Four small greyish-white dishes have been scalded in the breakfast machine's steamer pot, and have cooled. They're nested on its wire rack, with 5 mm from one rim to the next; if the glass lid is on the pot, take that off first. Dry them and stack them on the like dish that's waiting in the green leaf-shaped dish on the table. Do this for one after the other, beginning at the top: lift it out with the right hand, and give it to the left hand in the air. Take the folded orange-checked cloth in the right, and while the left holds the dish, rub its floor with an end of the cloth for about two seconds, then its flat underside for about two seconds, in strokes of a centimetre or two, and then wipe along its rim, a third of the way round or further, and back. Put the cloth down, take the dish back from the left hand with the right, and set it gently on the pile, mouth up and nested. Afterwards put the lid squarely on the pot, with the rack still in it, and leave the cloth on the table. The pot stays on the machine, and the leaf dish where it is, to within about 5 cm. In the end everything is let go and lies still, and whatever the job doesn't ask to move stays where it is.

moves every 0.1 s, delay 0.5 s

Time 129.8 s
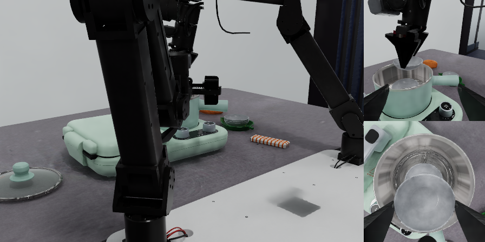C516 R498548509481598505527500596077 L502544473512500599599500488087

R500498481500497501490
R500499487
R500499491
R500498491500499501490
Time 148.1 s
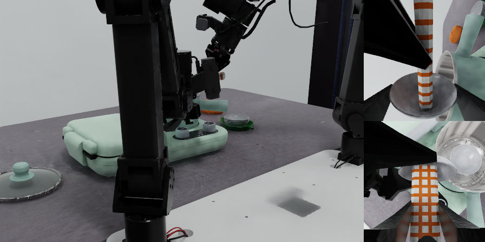C516 R514544483452588505511500599033 L502545487511502599516599496077

R496499487
R497499496
R498500505
R498499510
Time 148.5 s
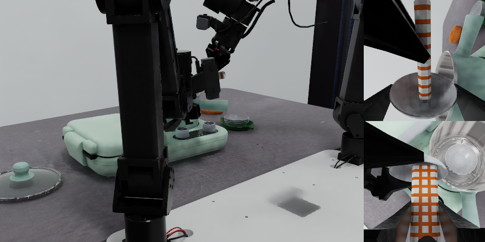C516 R514544485452588506511500599033 L502545487511502599516599496077

R499499513
R498499504
R497499495
R496499490
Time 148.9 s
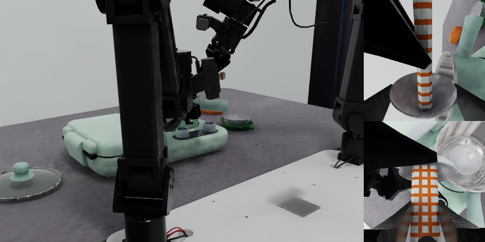C516 R514544483452588505510500599033 L502545487511502599516599496077

R495500487
R500499493
R504498499
R507498501
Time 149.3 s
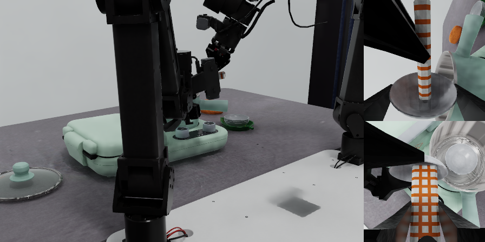C516 R514544485452588505511500599033 L502545487511502599516599496077

R507499501
R507500502 L498500500
R508501502 L497500500
R509502501 L498500500
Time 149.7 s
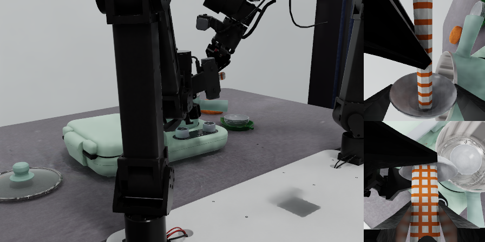C516 R514543482452587506511499599033 L503545487512502599516599496077

R506502500 L498501500
R503502499 L498501500
R501502499
R501502499
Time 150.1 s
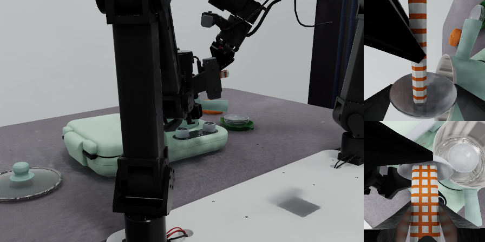C516 R516542483450587506511500599033 L503545486513501599517599496077

R501502499
R501502499
R501502499
R501502500
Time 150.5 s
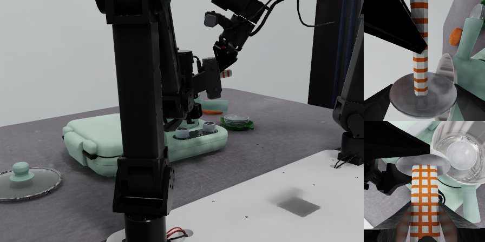C516 R518542483451587506511500599033 L503545486512501599517599496077

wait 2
R515497498 L500500500497500481490
R530494497 L500500500495500461490
R527494497 L500500501496500464490
R521496498 L500500501496500458490
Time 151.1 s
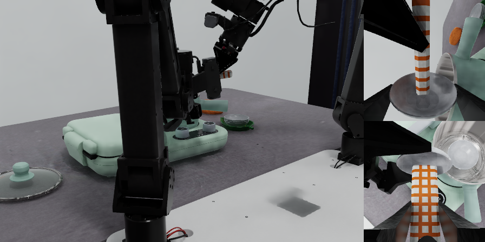C516 R518542483451587505510500599033 L503545486512502599517599496077

R521497498 L501499501495500448490
R514497498 L501497500494500440490
R505499499 L501498500494500438490
L501498501494500438490
L501498501494500438490
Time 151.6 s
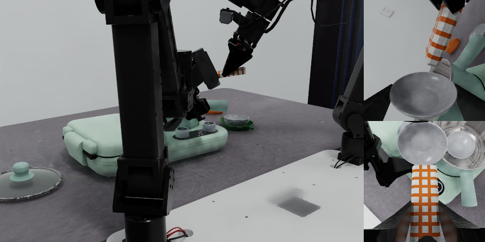C516 R526540483451587505510500599033 L503545486512502599552585492077

L500498501494500438490
L500498501494501438490
L501498500494501438490
L502498500494501438490
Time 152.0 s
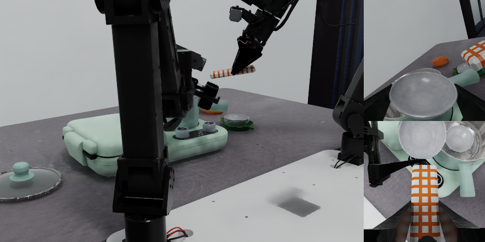C516 R531539482450587505510500599033 L503545486512502599595528488077

R492501499 L502498500494501438490
R485502499 L502499500494501439490
R480501499 L502499500494501439490
R478501500 L502499500494501439490
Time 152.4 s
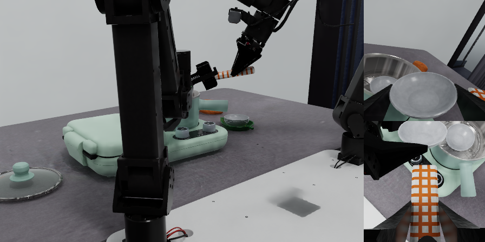C516 R531540482451587505510500599033 L503545486511502599587451492077

R479501500 L502500500496501461490
R480500500 L502500500498501484490
R485500501 L502500500500501497490
R489499501 L502500500
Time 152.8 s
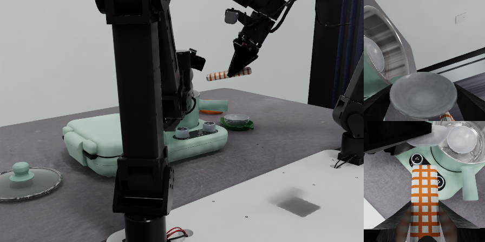C516 R528541482452587504510500600033 L503544486511502599526404499077

R494498506 L502500499
R497498510 L502500499
R498498513 L503499500
R498498514 L503499500
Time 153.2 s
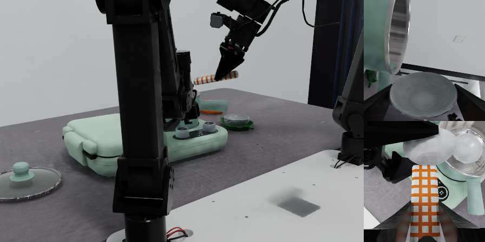C516 R521543481452588504510500600033 L503544487511502599483402503077

R497498504 L502500500
R497498495
R496498490 L502499500
R496498488 L502499500
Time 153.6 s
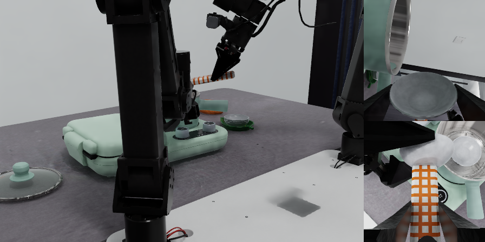C516 R519543483452588504510501599033 L503544487510502599483402503077

R497498497
R497498507
R497498511
R497498514
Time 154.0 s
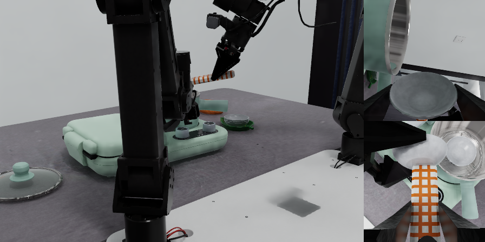C516 R519543484452588506510499599033 L503544487510501599483401503077

R497497505
R496497496
R496497491
R496497488
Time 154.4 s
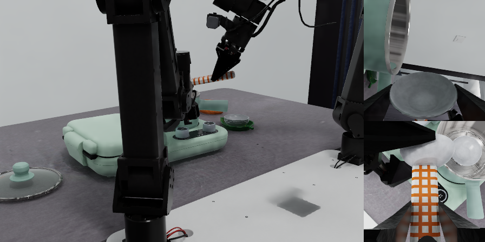C516 R519543483452588504510501599033 L503544487511501599484401503077

R496498497
R497498507
R497497512
R497498514
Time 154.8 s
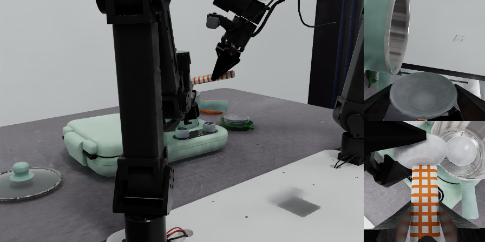C516 R519543484452588505510499599033 L503544487511501599484401503077

R497498504
R496497495
R496498491
R496498489
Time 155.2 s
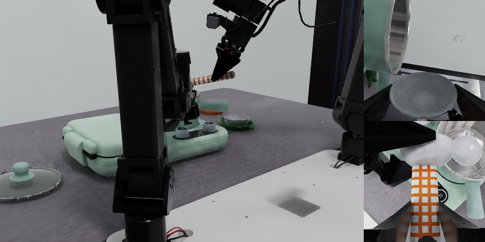C516 R519543483452588504510501599033 L503544487511501599484401503077

R500497495
R504496500
R506497504
R507499504
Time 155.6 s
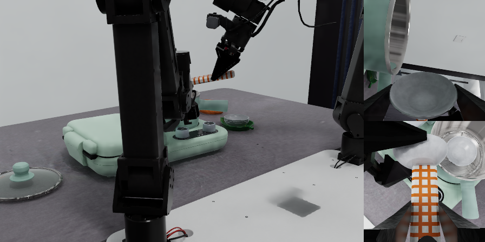C516 R519543484452588505510500599033 L503544487511502599484401503077

R507499504 L498500500
R508499503
R507500502
R504501501
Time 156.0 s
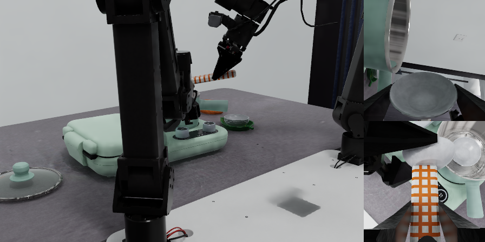C516 R520542481451587505510500600033 L504544486512502599484401503077

R502500501
hold
hold
hold
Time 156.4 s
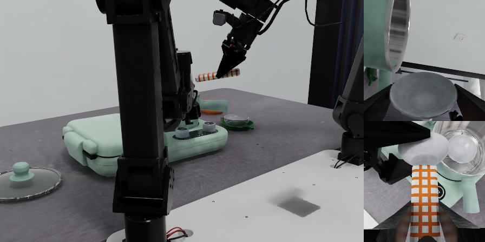C516 R523541483451587505511500599033 L504544486512501599484401503077

hold
R508499504 L500500500502500522490
R515497508 L500500500505500544490
R516497513 L500501500506500558490
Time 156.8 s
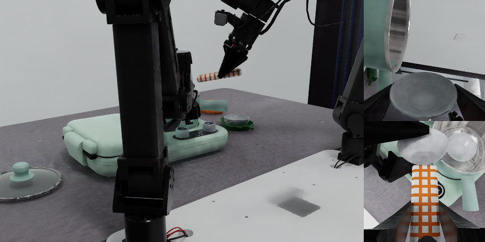C516 R523541483451587505511500599033 L504544486512501599484401503077

R514497515 L500501500507500561490
R505498515 L500501500507500562490
R498499513 L500501500506500558490
R495498509 L500500500504500540490
R494499507 L501500500504500537490
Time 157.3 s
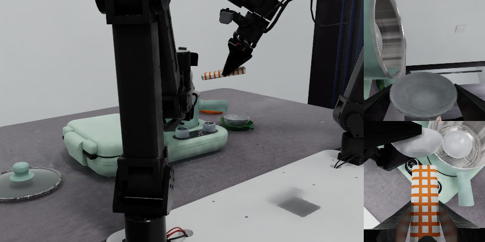C516 R527540485450587505511500599033 L504544486512501599517401499077

R493497506 L501501501504500538490
R493498506 L501501501504500538490
R496498503 L502500501503500524490
R496499503 L502500500503501529490
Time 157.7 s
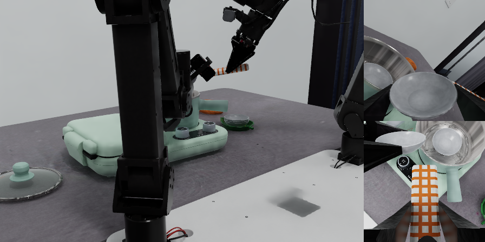C516 R528540491451587505511500599033 L503544486512501599577437492077

R494498504 L502499500504501540490
R494498504 L502499500504501537490
R495498503 L502500501505501543490
R496498503 L502500501506501552490
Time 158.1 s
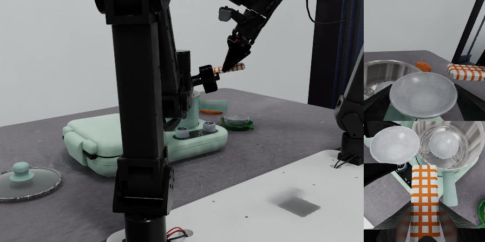C516 R527539493452587505511500599033 L503545486511502599597477489077

R497499502 L502500500504501537490
R498499501 L502499500502501516490
R498499500 L503499500501501503490
R498499500 L503500500
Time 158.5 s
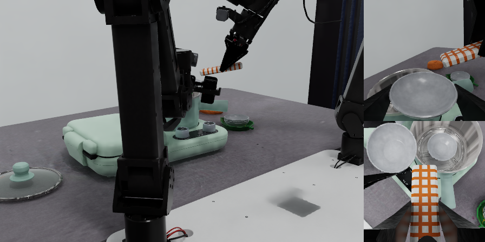C516 R525539495452587505511500599033 L503545486511502599597522488077

R498499500 L502500500
R498499500 L502500500
R498499500 L502500500
hold
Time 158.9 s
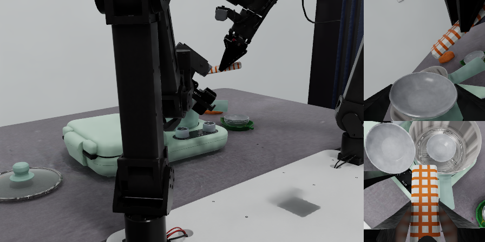C516 R525539495452587505511500599033 L503545486512502599581558490077

hold
hold
hold
R499507493
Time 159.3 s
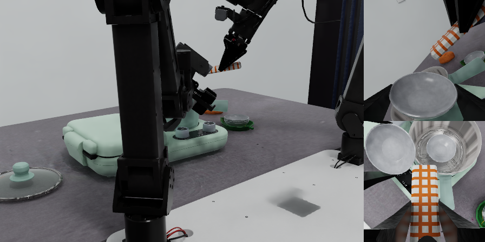C516 R525539495451587505510500599033 L503545486512502599580558490077

R499514485
R500516484
R500514487
R500511492
